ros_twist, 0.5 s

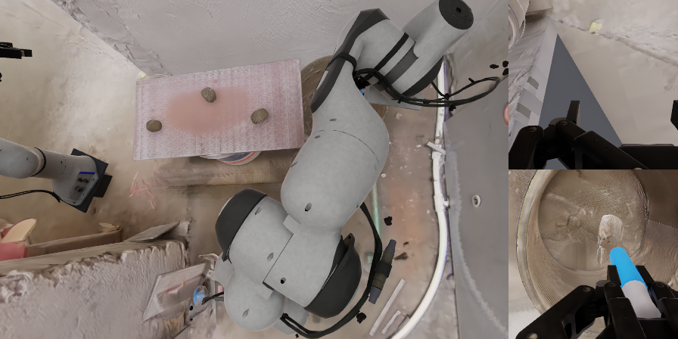R 597 -521 383, -5 29 -96, -27 92 29, 23. L 350 529 515, 48 -1 -88, 0 100 -1, 89. Camera 216 -520 1168, 7 24 -97, 38 -90 -20

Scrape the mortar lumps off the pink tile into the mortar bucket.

right_twist: {linear: {x: -0.065, y: 0.078, z: 0.188}, angular: {x: -0.23, y: -0.30, z: 0.16}}
right_gripper: {position: 0.000}
left_twist: {linear: {x: 0.000, y: 0.000, z: 0.000}, angular: {x: 0.00, y: 0.00, z: 0.00}}
left_gripper: {position: 0.089}
